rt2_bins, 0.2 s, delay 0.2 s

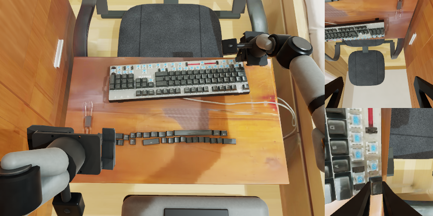R 617 -139 46, 19 27 -94, 97 8 21, 15. L 277 247 350, 57 1 -82, 2 100 2, 89. Camera 148 95 852, 34 2 -94, 2 -100 -1

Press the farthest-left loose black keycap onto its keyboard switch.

0 127 128 126 128 128 128 232 128 128 128 128 128 128 2
